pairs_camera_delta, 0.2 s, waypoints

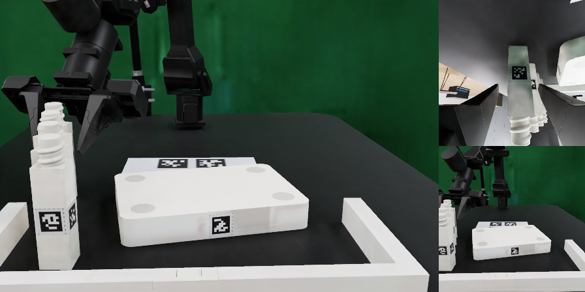R -202 -3 606, -14 87 -48, 98 6 -18, 56. Camera 230, 1 -96 -26

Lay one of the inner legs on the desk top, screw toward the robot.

position x=+0 y=+1 z=-2 rotation rx=-0.5 ry=+0.3 rz=-0.6 grip=-37
